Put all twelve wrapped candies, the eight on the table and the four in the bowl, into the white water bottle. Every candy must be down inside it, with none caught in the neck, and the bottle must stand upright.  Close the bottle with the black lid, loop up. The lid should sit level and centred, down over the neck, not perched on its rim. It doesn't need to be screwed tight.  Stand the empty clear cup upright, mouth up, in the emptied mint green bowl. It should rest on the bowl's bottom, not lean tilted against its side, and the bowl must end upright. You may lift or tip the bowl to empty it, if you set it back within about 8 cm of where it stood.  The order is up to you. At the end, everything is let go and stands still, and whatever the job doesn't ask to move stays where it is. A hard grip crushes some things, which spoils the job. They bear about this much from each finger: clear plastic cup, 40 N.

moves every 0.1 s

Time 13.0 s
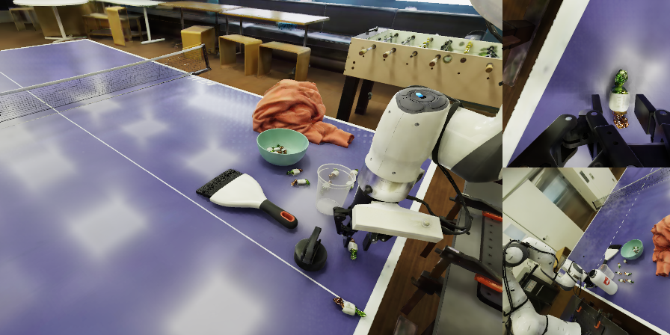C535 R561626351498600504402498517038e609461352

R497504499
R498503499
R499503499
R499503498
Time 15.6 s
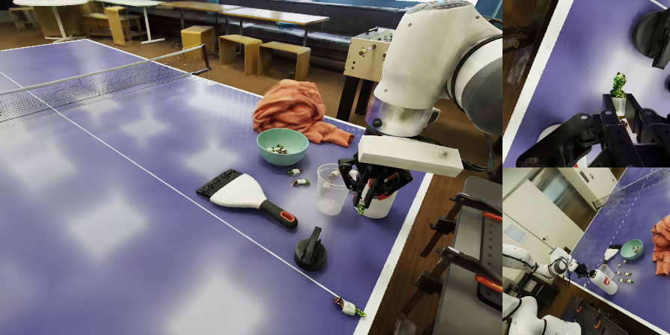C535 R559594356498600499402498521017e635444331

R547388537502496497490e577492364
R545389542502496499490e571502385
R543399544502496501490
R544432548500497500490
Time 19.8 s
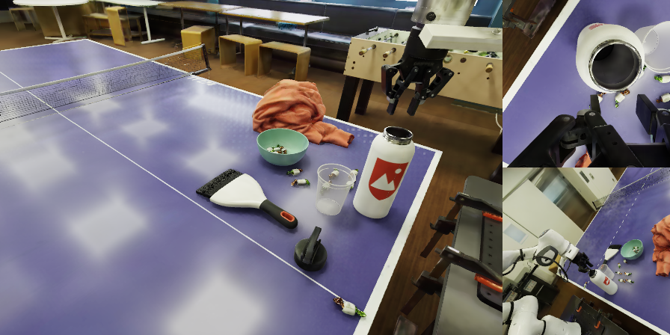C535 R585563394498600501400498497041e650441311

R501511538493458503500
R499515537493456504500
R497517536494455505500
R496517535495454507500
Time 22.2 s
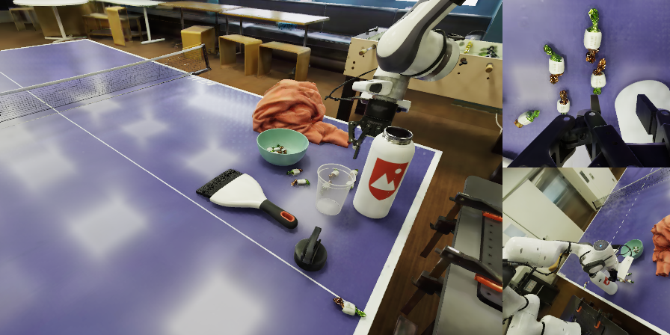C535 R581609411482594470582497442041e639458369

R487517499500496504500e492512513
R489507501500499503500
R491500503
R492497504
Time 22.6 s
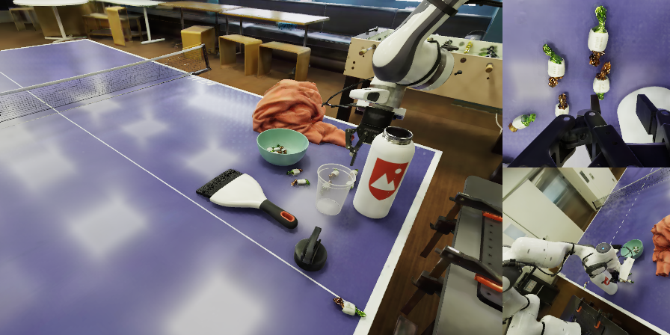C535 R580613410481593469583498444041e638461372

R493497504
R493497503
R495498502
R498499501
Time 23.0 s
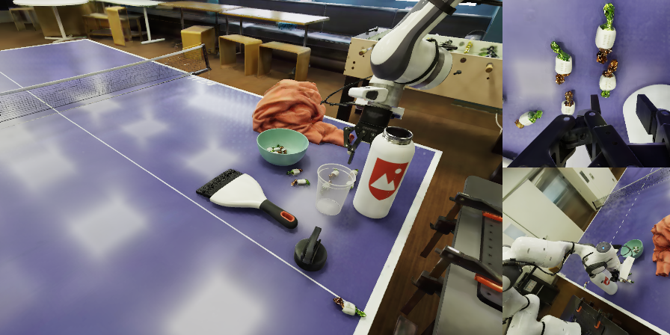C535 R578612411479593470583500444041e638461372

hold
hold
hold
hold
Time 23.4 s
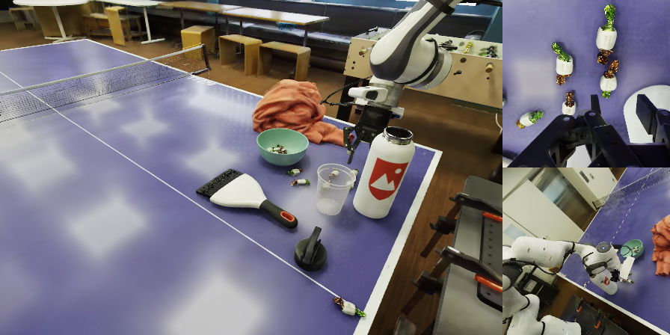C535 R578612411479593470583500444041e637461372

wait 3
R497509497
R495518495500500499500
R494526494
R492532494
R492531496
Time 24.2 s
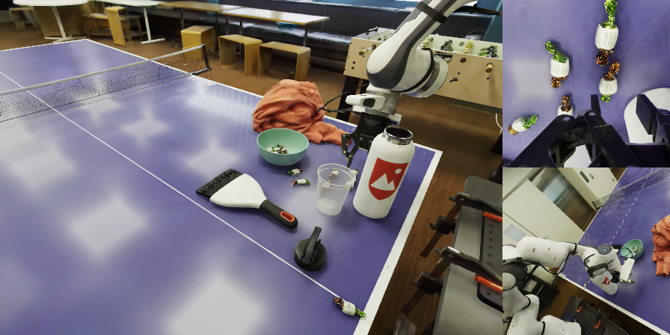C535 R577618409480593469583499444041e635464374

R493529497
R494525499
R494522499
R495516501
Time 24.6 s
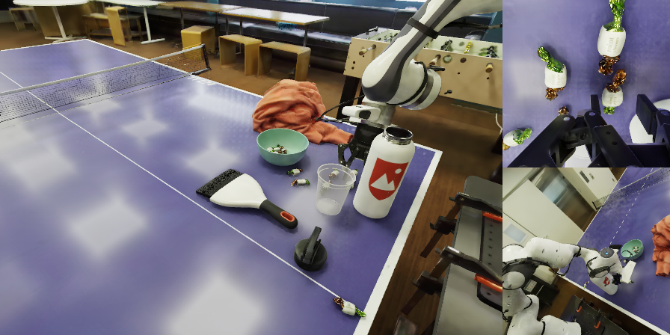C535 R576624407480593469583499444041e633468378

R496510502
R497506504
R498503504
R499502504
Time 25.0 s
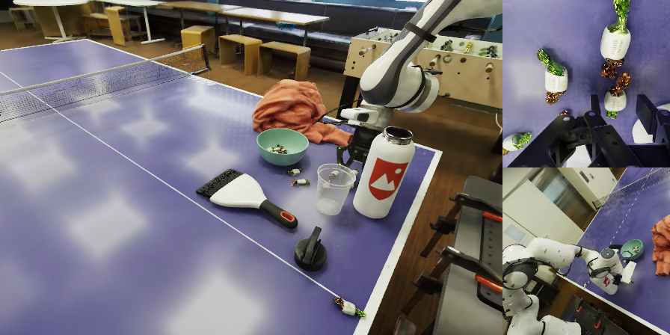C535 R576626407480593469583499444041e633469379

R499503503
R499503502
R499502501
hold
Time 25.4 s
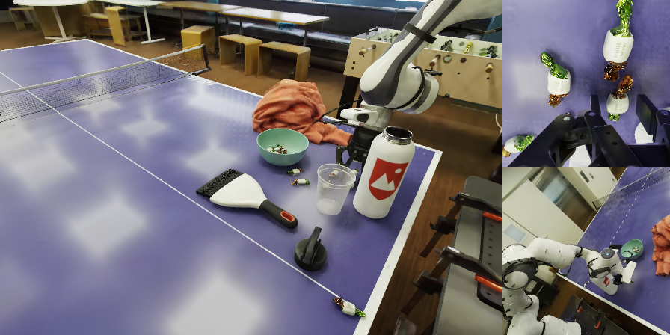C535 R575626408480593470583500444041e633469379

R500501500501500499460
R500500500501500499460
R501500500501500499462
R501500500500501499472
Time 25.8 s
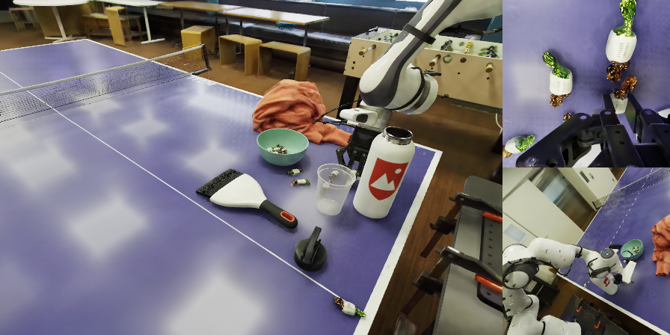C535 R575627408480593470583500444017e632470379

R502500500500501500482
R502500499500500500483
R502500499500500500483
R501499499
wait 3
R504488503
R506476506
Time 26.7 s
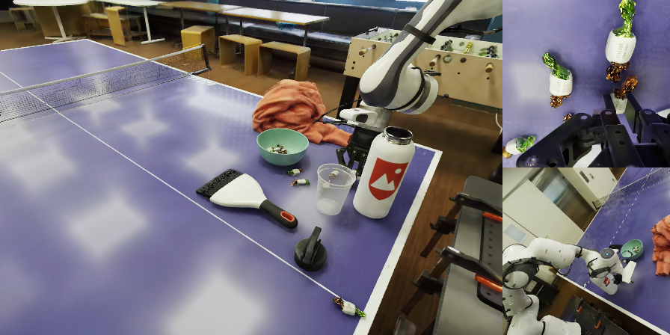C535 R575626408480594471583500444017e633469378

R511453512501500499490
R515431516
R519411517504500496490
R522399515506501494490
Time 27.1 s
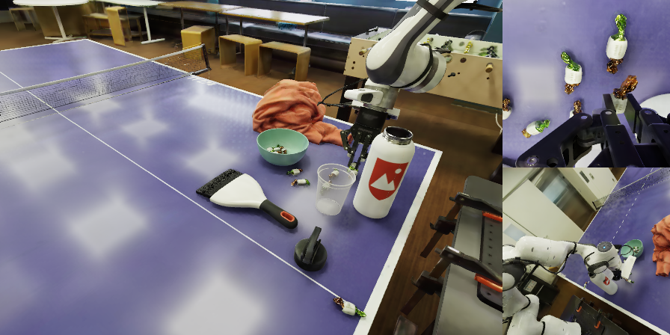C535 R577611415481594473582501443017e636461371

R523394506509501492490
R523394498511501491490
R520404481512501490490
R516414467511501490490
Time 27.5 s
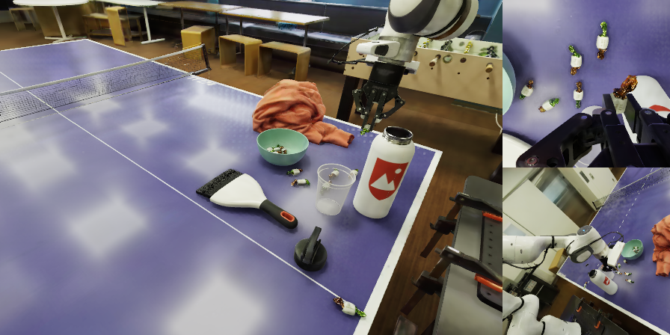C535 R582583419488598484582500442017e641447350

R511426446511502490490
R508434431511502491490
R507447423511502492490
R508457422510501493490
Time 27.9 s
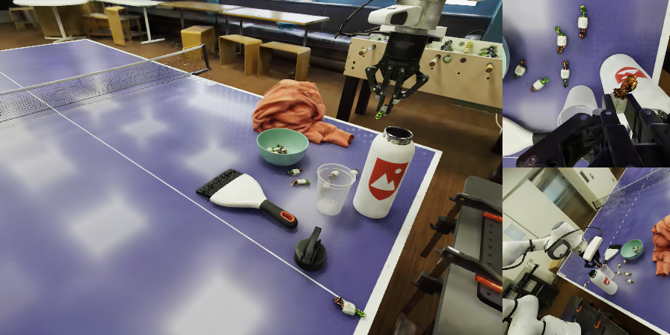C535 R581565402496600494581499441017e646441325

R510481434508501495490
R510502446505501497490
R508517464
R504524479
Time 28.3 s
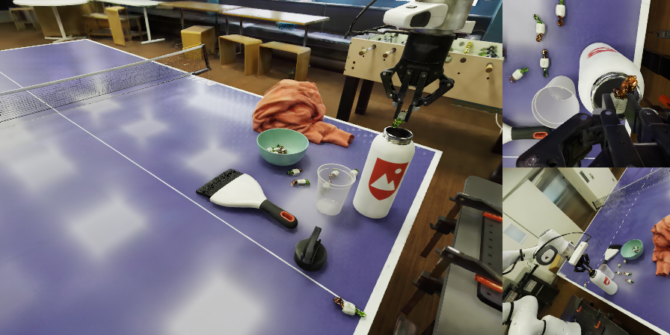C535 R584565388502600500581499441017e650441309

R500518490
R496510494499501503490
R494504496499501503490
R493501496499501503490
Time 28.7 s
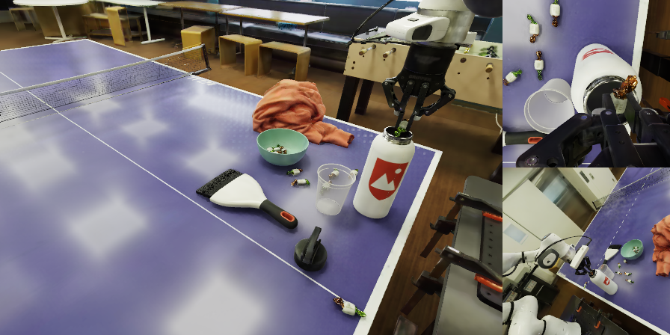C535 R585568387502600501581499441017e650441309

R493500496
R493500496
R494500496
R496500497
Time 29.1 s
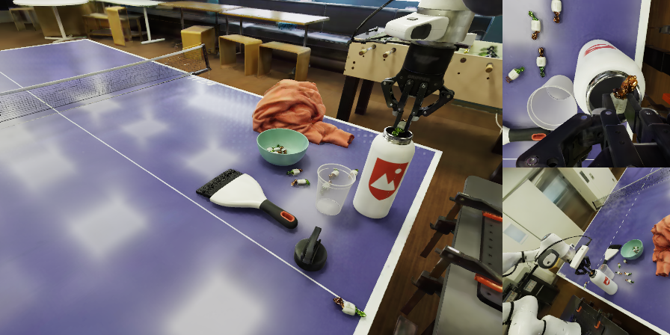C535 R584568386500600500580500440017e650441309

R498500499
hold
hold
hold
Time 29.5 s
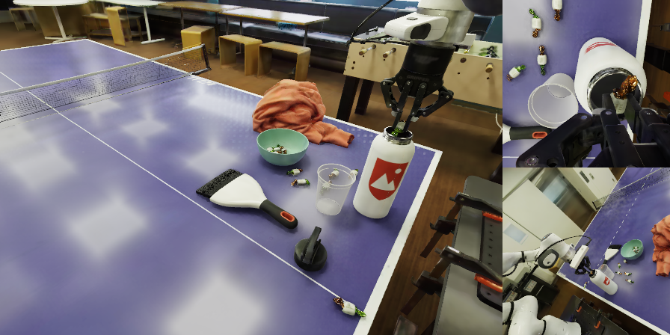C535 R583568386500600500580500440017e650441309

R501500501500499500524
R501500501500499500525
R501500501500500500525
R501500501500500500516
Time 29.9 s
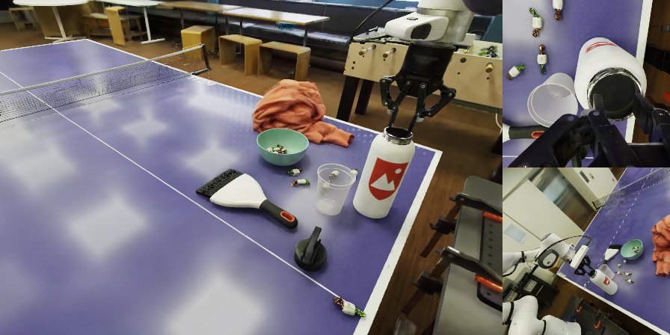C535 R583568386500600500580500440038e650441309

R501500501500500500506
hold
hold
hold
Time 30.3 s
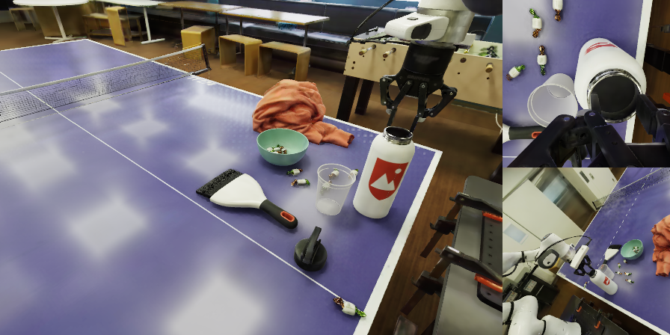C535 R583568386500600500580500440041e650441309

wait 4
R498490503
R496481506
R486482520499500500500
R478485533497501501500
R469501548494501502500
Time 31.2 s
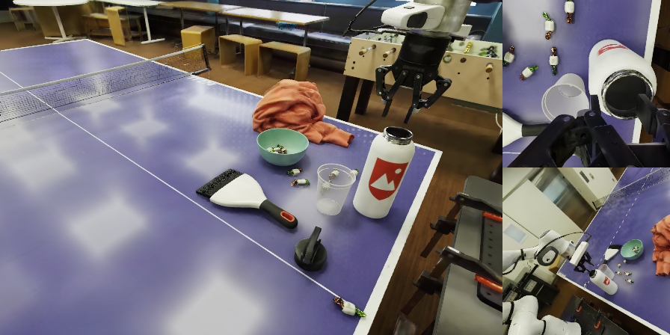C535 R580564391497600501580503440041e649441312

R462519559492501502500
R461537558490501503500
R460550555489501503500
R463568540488501504500
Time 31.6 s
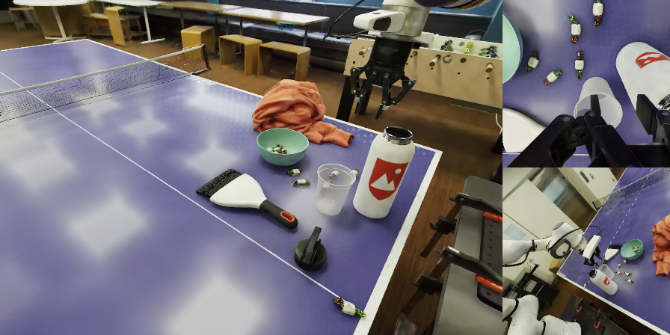C535 R570571405492600494578503438041e642442333

R466581528489501505500
R471587515490501505500
R476588506491501504500
R480578502493500503500
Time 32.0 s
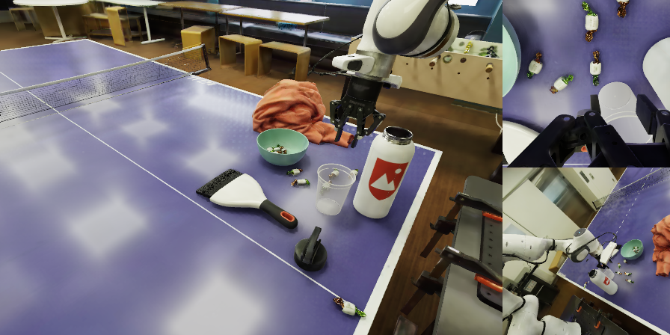C535 R563595407486598485577501436041e635451357

R483567501495499501500
R487551502
R489538502
R492523504
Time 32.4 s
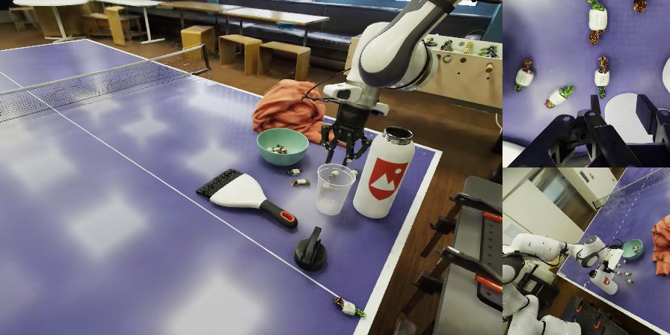C535 R561609406484597481576500435041e631460368

R495513504
R497506505
R499504506
R500503505
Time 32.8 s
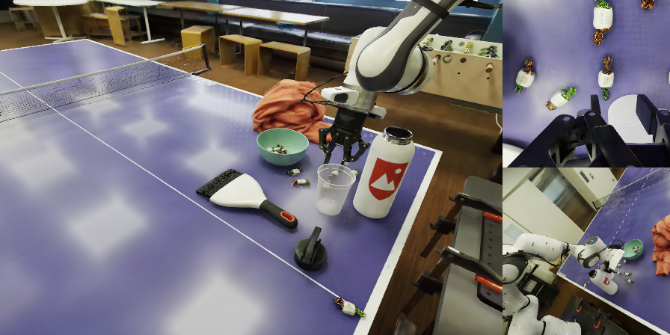C535 R559611406483597481576500436041e630462370

R500504504
R500504503
R499503501
R499502500
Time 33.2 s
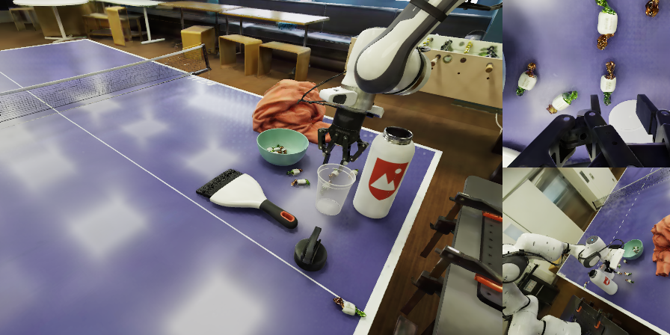C535 R559612407485597482578500437041e629462370

hold
hold
R501499499
R501499499
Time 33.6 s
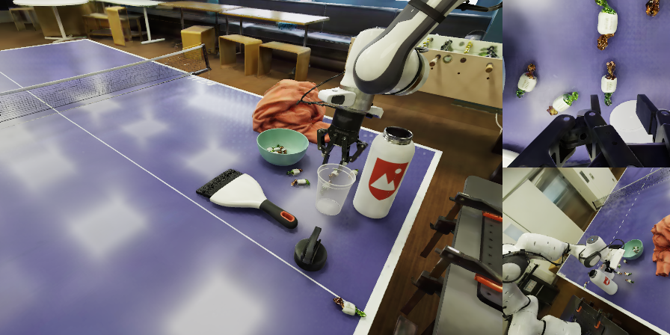C535 R559612407486597482577499437041e629463370

hold
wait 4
R498511498
R496523497501501499500
R494534495
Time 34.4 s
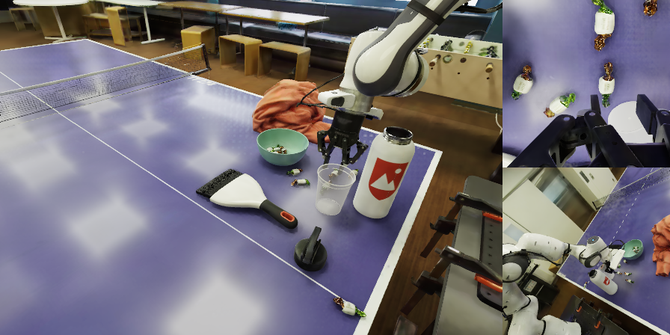C535 R559615406487597481577498436041e628464371

R491541495
R490539497
R491534499
R493522502
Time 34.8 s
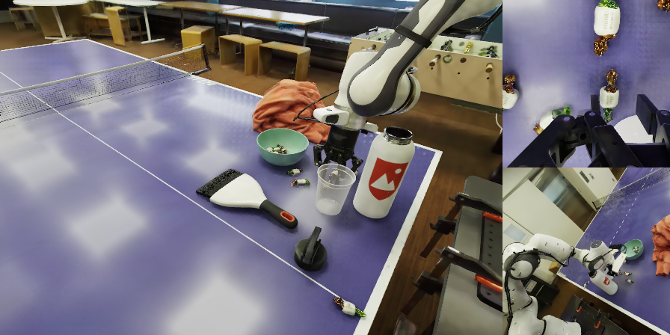C535 R558624404488597481577497436041e624469374

R494512504
R495505505
R496502505
R496502504
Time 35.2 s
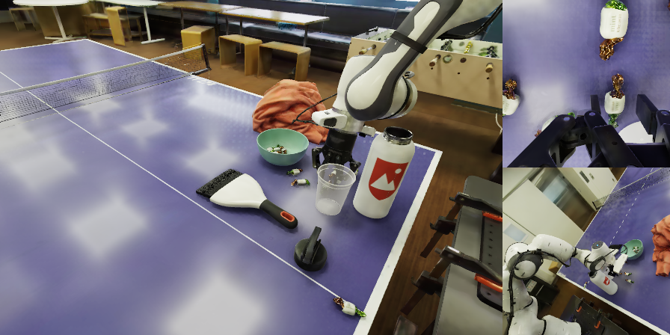C535 R557626405487597481577498436041e622471376

R498502502
R499503501
R500502500
hold
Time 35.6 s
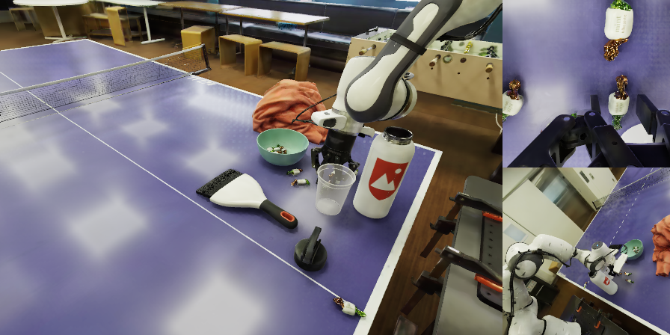C535 R557627405487598482577499436041e622472376

R500500500500500500460
R500500500500500500460
R500499500500500500462
R500499500500500500472
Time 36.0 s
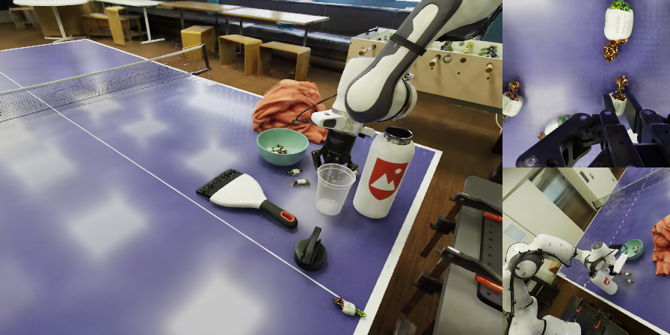C535 R557627405487598482577499436017e622472376

R500499500500500500482
R500499500500500500483
R500499500500500500483
R500499500500500500483
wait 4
R502488502
R504476504
R508452507
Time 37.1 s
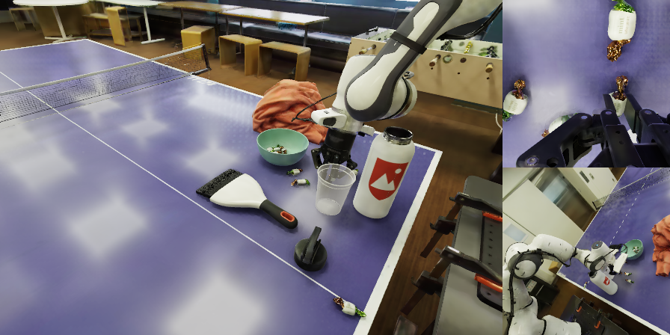C535 R556625407486598483577500436017e623470375

R513431507500500499490
R518412506501500498490
R523401502503500496490
R528397494504501495490
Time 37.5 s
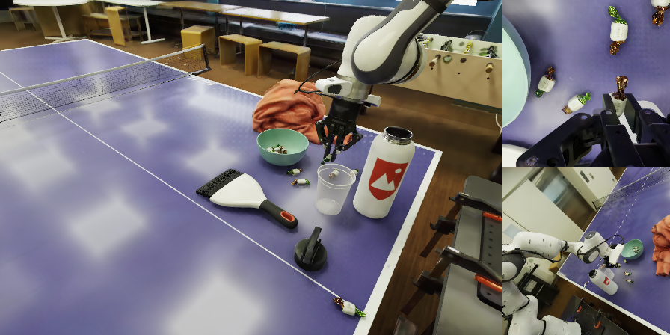C535 R558603413488598487577501436017e629459365

R530398487505501494490
R534407476505501494490
R537416467505501494490
R544429452505501494490
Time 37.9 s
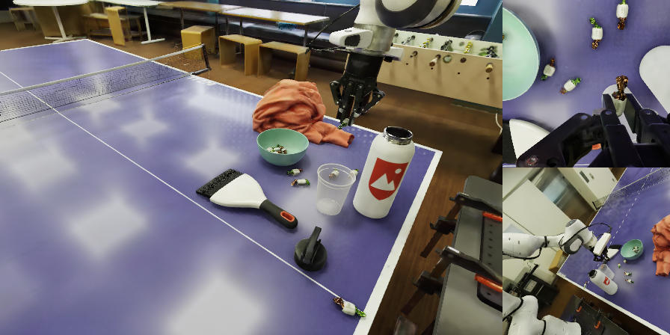C535 R564576411494600494577501436017e638446344

R549438440505501494490
R551452434504501495490
R551463433504501496490
R544487442503501498490
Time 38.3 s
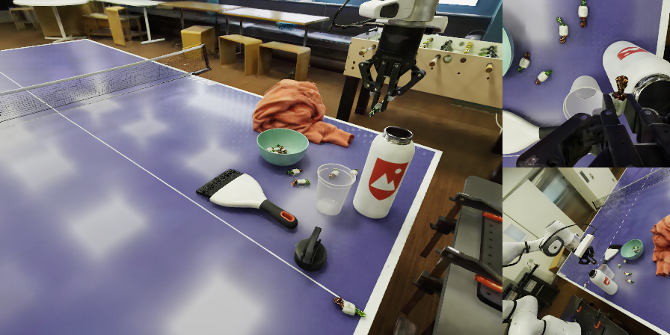C535 R575561396499600498577499436017e646440320

R537509452
R526523467
R516529479
R508523489
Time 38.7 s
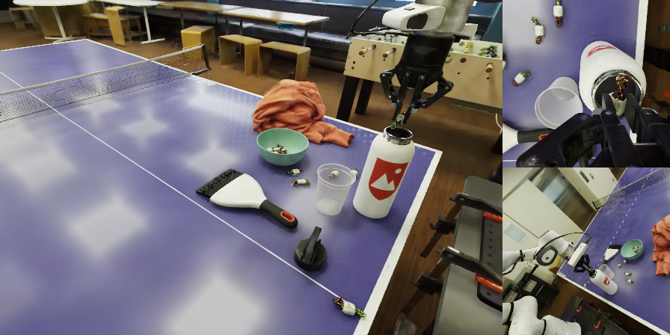C535 R583565388501600501577499436017e651440310

R503515493
R499508494
R498505495
R498504495
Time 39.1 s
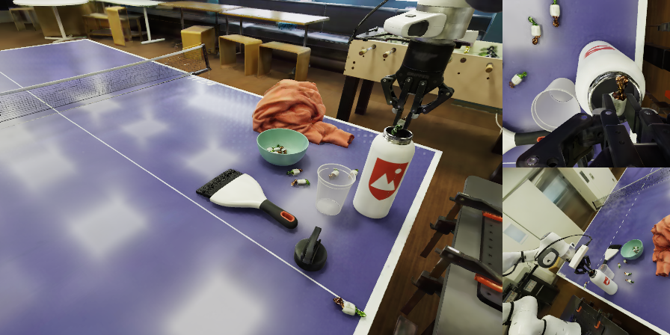C535 R583567387501600500576500435017e651440310

R499504496
R500503498
R501502500
R502501501
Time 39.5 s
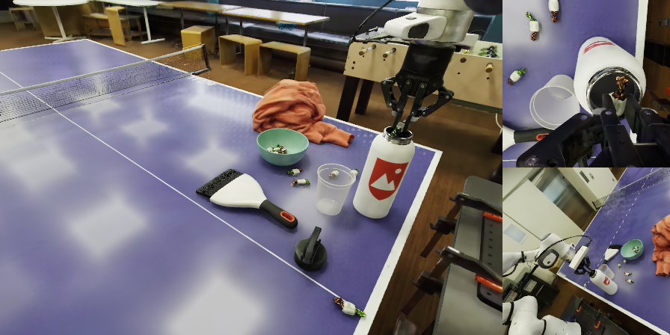C535 R583568386500600499576500435017e650440310

hold
hold
hold
hold
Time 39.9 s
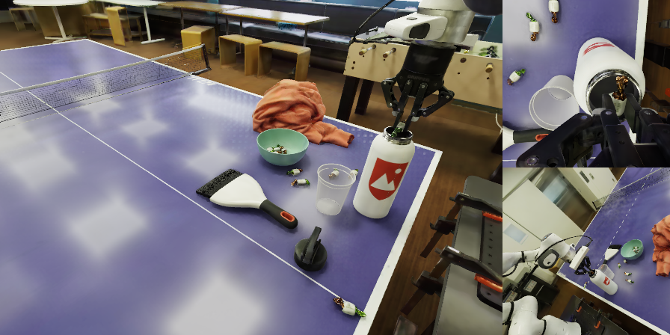C535 R584568386500600499577500436017e650441310

hold
R499499500500500500524
R500499500500500500524
R500499500500500500524
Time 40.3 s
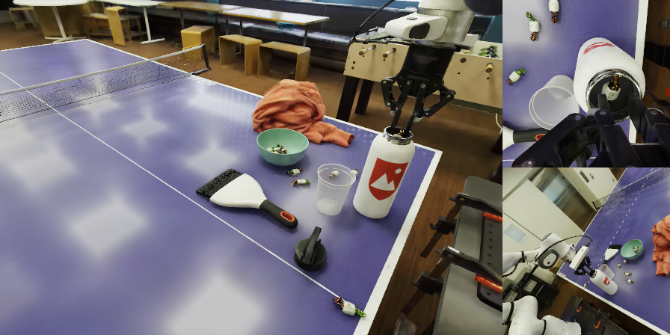C535 R583568386500600499577500436030e650441310

R500499500500500500515
R500499500500500500505
hold
hold
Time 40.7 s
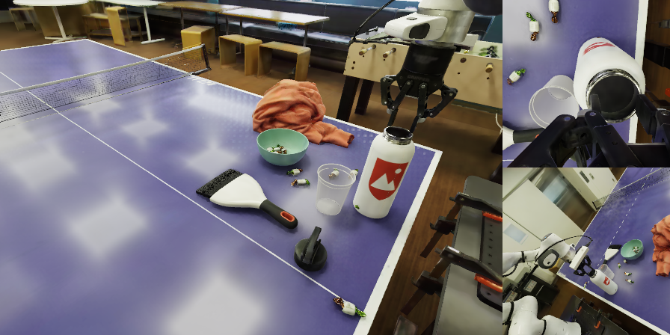C535 R583568386500600499577500436041e650441310

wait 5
R500489504
R500478508
R501473526
R503471544498501500500
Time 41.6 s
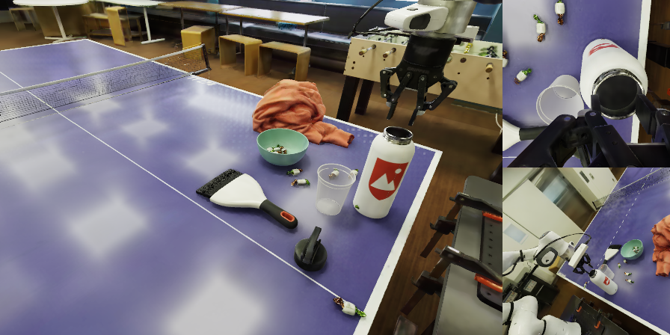C535 R583565388499600500577501436040e651441309

R505492559497501500500
R506516568495501500500
R504547566493501500500
R501570563492501500500
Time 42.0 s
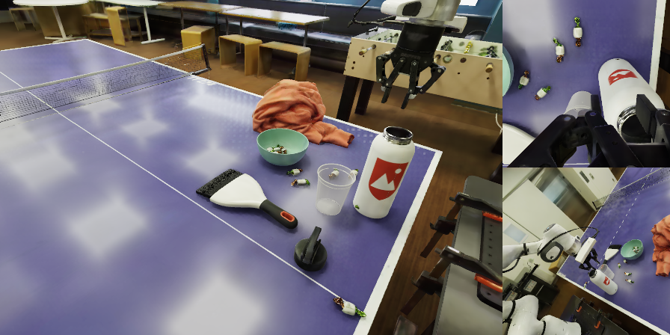C535 R585564406496600499575503434040e647441321

R497586556492500501500
R495593550493500501500
R494593541493500501500
R494590535494500501500
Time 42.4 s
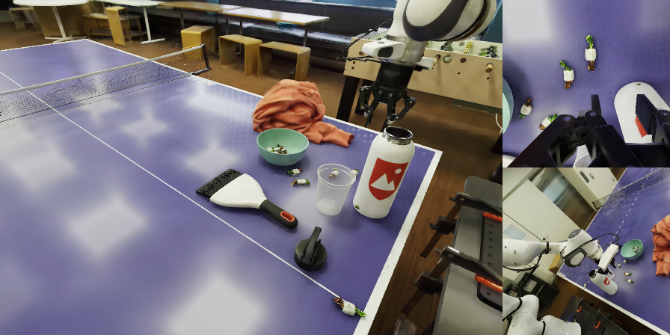C535 R585588418493600493574500433040e641446348

R494580526496499500500
R494571519
R495555513
R495543508
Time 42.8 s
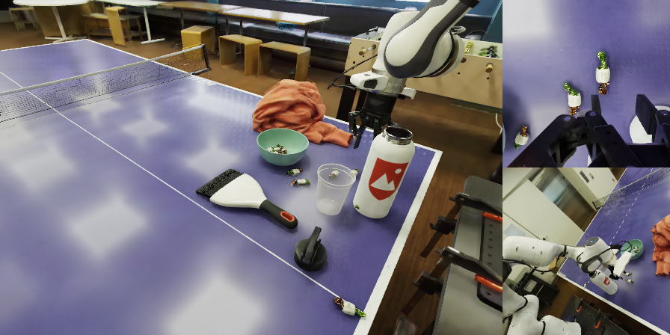C535 R585605422492599490574499433040e637455364

R496527506
R497516505
R499509504
R500506504
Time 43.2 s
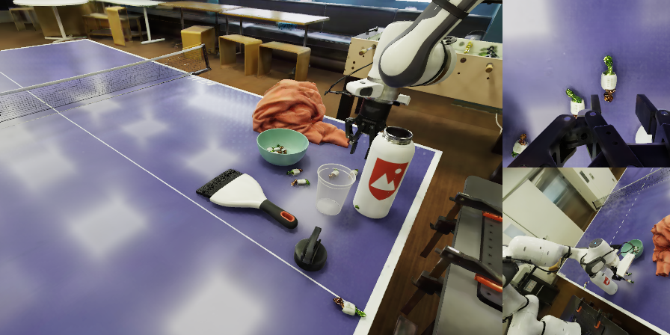C535 R583611423492599490575499434040e636459369

R501506502
R500505501
R500504500
R500502500
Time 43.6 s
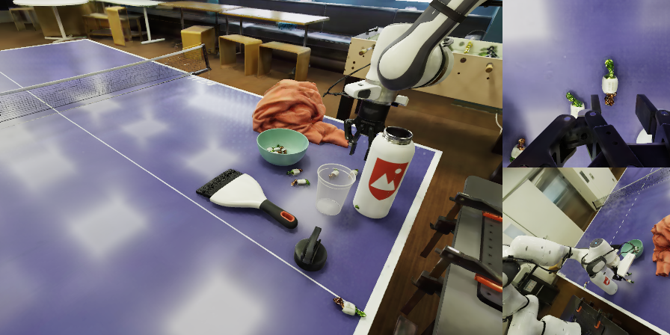C535 R583612423494599490575498434040e635460369

hold
hold
hold
hold
R500511498500500501500
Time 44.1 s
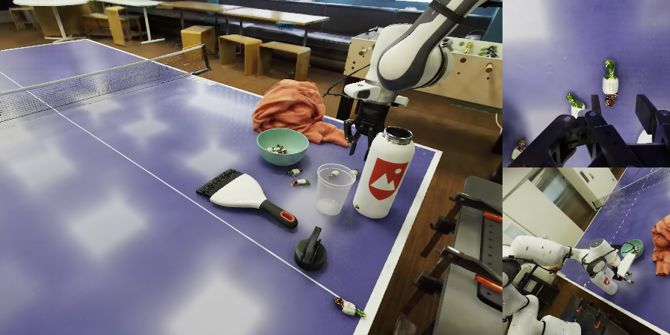C535 R583612424494599490575498434040e634460370

R499524497
R499535495
R499542494
R498538495
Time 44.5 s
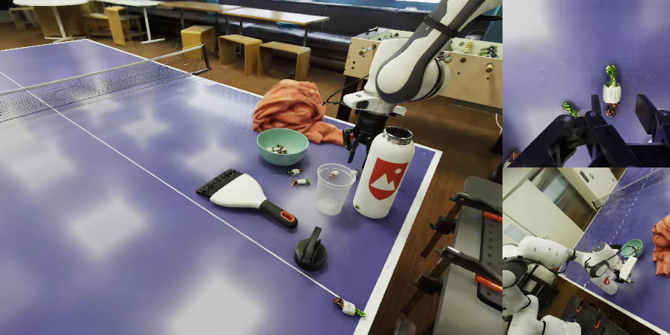C535 R584620422493599490575499434040e633464374

R496532497
R496519500
R497510502
R498503502
